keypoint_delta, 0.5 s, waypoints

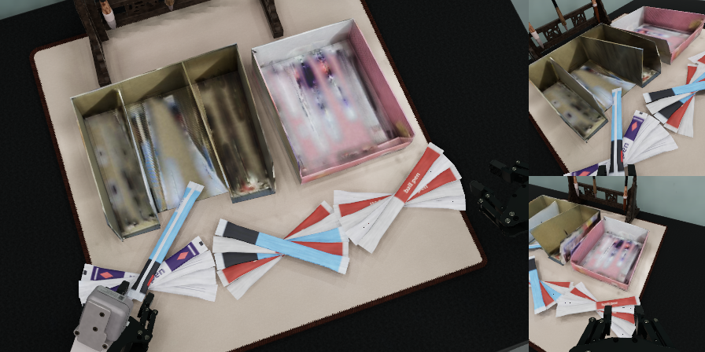R 264 852 289, -61 47 64, 72 -1 69, 28. L -161 952 169, 27 59 76, 90 12 -41, 27. Camera 1000, 0 95 33, 100 0 0

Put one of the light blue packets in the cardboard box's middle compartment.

R500501499503497505497496499 L499514506506501498498499502
